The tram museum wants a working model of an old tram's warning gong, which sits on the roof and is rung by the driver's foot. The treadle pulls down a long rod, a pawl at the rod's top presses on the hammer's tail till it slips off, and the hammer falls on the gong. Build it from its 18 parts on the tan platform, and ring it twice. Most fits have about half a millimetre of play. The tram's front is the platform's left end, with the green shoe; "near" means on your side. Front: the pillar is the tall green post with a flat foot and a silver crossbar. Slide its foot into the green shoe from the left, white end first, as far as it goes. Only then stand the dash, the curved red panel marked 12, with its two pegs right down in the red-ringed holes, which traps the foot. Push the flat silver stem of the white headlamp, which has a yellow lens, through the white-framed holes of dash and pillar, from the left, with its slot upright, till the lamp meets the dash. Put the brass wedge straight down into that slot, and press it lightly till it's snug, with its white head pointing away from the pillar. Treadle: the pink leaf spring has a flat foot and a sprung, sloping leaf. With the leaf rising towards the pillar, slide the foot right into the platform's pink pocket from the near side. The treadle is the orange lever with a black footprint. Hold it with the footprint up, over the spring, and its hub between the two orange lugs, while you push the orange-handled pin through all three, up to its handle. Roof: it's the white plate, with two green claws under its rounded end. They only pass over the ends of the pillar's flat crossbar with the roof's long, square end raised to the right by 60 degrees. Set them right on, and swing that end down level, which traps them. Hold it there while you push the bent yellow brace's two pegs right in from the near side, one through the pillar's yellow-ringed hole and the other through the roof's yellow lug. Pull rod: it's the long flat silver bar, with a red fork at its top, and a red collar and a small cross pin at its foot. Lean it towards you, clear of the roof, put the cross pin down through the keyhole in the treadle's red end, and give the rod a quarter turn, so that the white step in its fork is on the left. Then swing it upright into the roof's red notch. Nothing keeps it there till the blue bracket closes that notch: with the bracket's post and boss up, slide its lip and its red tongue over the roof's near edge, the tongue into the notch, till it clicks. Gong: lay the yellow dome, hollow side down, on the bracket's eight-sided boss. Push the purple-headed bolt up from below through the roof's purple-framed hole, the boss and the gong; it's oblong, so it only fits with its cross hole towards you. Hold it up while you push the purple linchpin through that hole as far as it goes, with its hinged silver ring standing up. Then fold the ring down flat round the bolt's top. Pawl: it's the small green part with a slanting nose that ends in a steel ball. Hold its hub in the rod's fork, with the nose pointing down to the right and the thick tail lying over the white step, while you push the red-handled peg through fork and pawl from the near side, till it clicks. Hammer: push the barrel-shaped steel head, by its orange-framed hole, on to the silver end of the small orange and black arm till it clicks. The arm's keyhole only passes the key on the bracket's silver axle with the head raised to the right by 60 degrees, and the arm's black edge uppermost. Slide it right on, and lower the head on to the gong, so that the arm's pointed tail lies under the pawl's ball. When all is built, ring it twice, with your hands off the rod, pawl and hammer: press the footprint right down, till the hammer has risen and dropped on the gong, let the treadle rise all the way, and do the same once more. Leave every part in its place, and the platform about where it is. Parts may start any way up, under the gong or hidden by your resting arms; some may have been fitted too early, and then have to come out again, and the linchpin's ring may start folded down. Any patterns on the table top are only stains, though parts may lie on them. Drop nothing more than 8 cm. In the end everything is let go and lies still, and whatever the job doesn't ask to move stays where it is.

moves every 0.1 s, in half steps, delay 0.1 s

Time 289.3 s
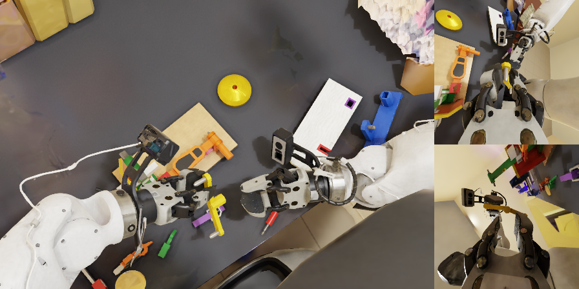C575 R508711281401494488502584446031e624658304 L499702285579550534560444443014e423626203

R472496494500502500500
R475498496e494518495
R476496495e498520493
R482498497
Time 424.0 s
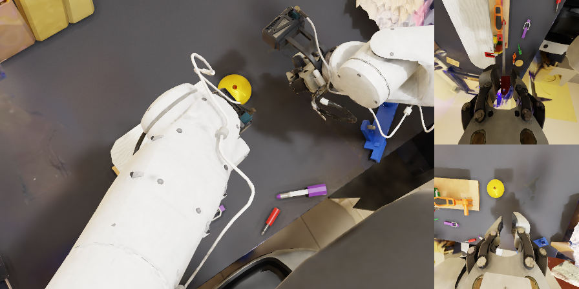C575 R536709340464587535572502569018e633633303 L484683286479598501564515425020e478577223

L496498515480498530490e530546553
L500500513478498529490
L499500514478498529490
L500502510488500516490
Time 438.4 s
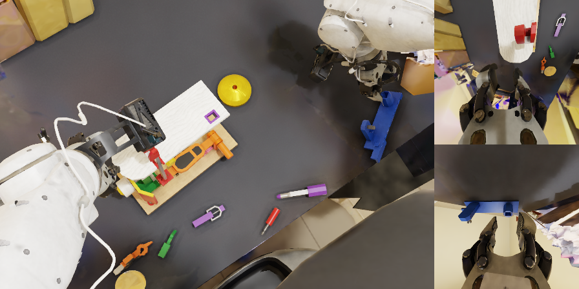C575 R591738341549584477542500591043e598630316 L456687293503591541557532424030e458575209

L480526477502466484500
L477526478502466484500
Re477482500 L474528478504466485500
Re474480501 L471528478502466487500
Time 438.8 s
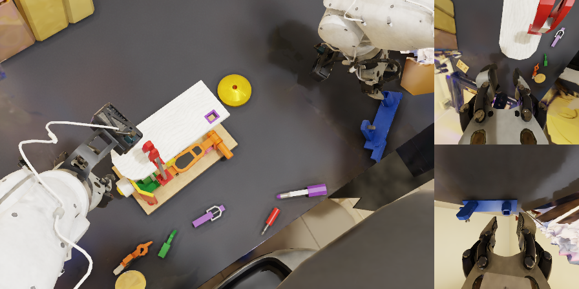C575 R590738341548584477543500590043e597628316 L451691289502590544577526442030e453576207

R503498502 L470528477502466487500
L466526479502466487500
L463528480504464485500
L459526482505464486500
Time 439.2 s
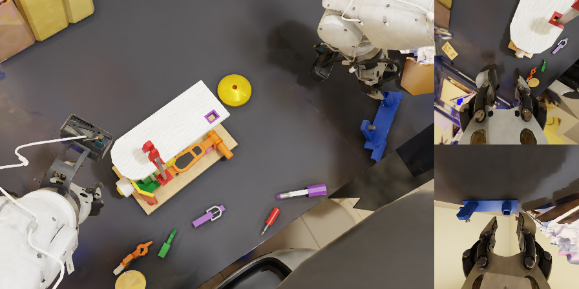C575 R591738342549584477543500591043e594627316 L444696285500589547591519464030e447579204

Re478486499 L456528479504464488500
Re478484499 L454528478503464490500
R502496504 L453528480502464487500
L453526480502464487500
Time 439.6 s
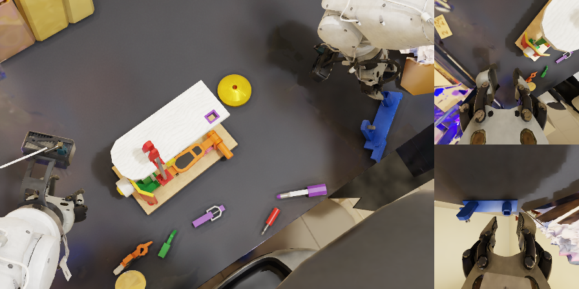C575 R591737342549584477542500591043e592625316 L435701281496588548599511489030e442583202

L468516489502478494500
L474514491504482495500
L472514491503478492500
Re481490498 L468516486500478493500
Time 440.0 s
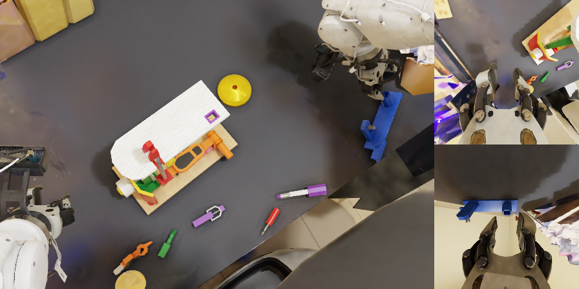C575 R591737342549584477543500591043e592625316 L429705279492587549600506506030e438586200

Re481488498 L480510493501488498500
L484508495501490498500
L485508494501488496500e486514489
L482508494501488496500e484514488
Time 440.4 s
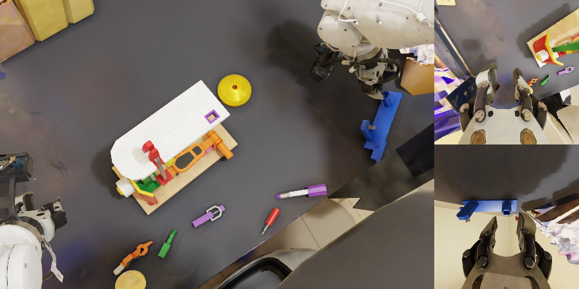C575 R591737342549584477542500591043e590624316 L425706278490587549599504515030e435588198

L487508498502490497500
L487506498502490497500
L488506496502490497500
Re487492498 L487506498501490498500
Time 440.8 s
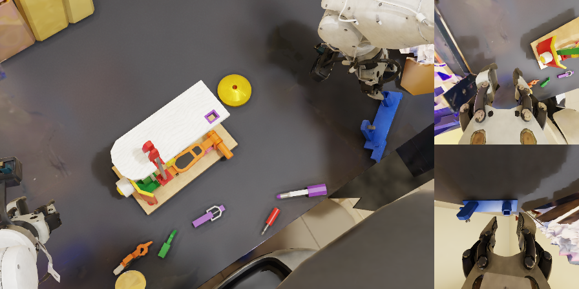C575 R591737342549584477543500590043e589624316 L423708277488586549598501522030e433590197

Re486492499 L491504498500494497500
L494500501
hold
hold
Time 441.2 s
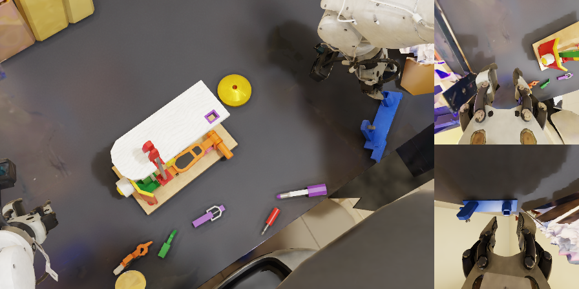C575 R591737342549584477542500591043e588623316 L422708277488587549597500524030e433591196

hold
R502506497500500500494
R505510496500500500494
R509512494
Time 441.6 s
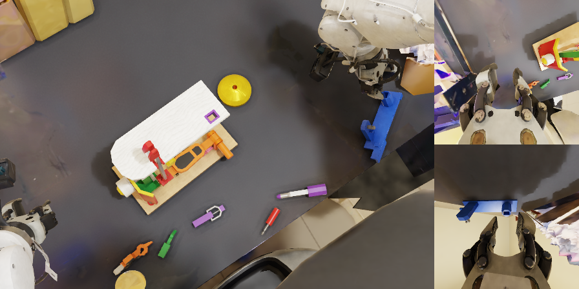C575 R591738342549584477543500591038e588624316 L421708277488587549597500524030e433591196

R509510494
R508510493498500496500
R508512493
R508514493
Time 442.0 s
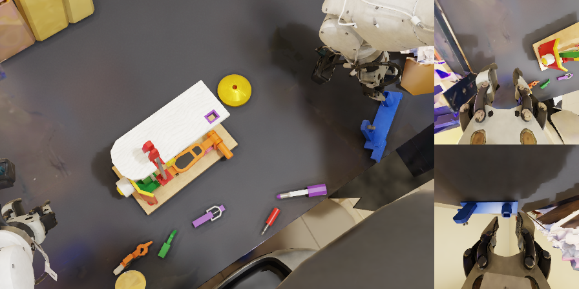C575 R593740341550583477542500591038e588625316 L421708277488587549597500524030e433591196

R505508496
R508508496500498497500
R509512494
R510514493
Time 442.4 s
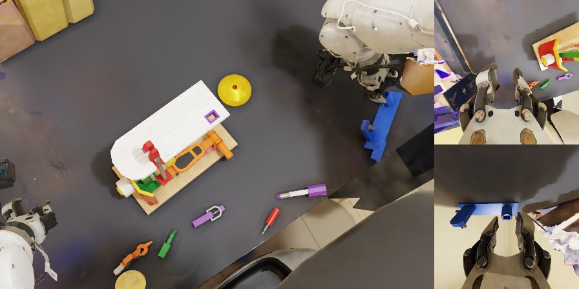C575 R594742340551583477542500591038e587626316 L421708277488587549597500524030e433591196

R506508495
R506510495e490504500
R509512494500500497500e490508500
R511512496
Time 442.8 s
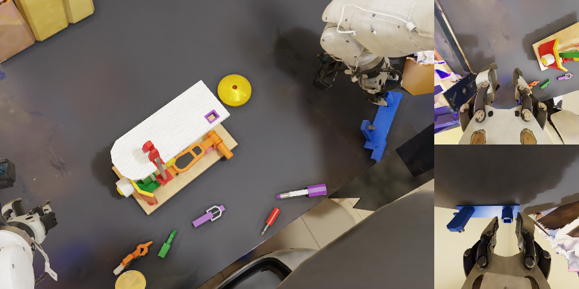C575 R595744339551583477542499591038e587627316 L421708277488587549597500524030e433591196

R507508498
R505510496
R505512496
R509514494
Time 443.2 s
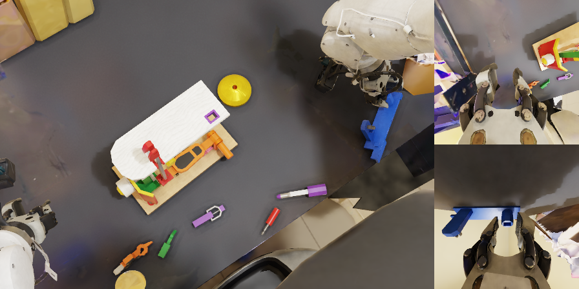C575 R596745339552582477541499591038e586628317 L421708277488587549597500524030e433591196

R507508498
R506504499
hold
R504502498
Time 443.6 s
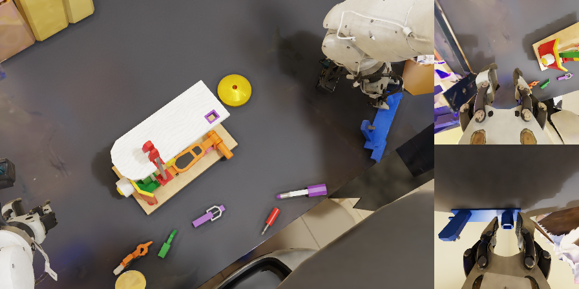C575 R596746339552582477541499591038e586629317 L421708277488587549597500524030e433591196

hold
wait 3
R501500498500500500463
R500500500500500500463
R500500500500500500475
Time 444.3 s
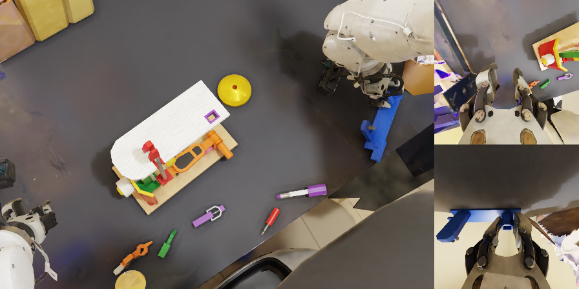C575 R597747338552582477541499591026e587628317 L421708277488587549597500524030e433591196

R499500502500500500475
R500500500500500500475
R500478500
R500454500
R499442504
R498442503
